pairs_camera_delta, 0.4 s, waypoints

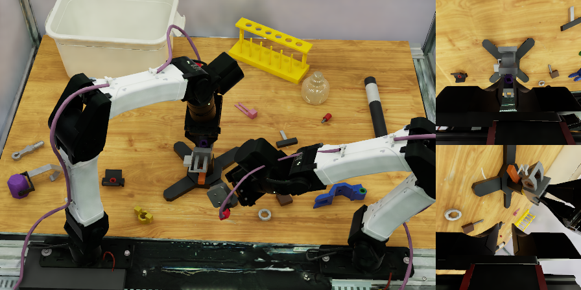R 73 53 1375, -45 1 89, -47 -85 -23, 27. L -32 -14 1401, 5 30 95, 99 9 -8, 21. Camera 1199, 0 -64 -77

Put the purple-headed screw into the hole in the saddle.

R: position x=-1 y=+0 z=+0 rotation rx=-0.3 ry=-0.5 rz=+0.2 | L: rotation rx=+0.2 ry=-0.1 rz=+0.1 grip=+12
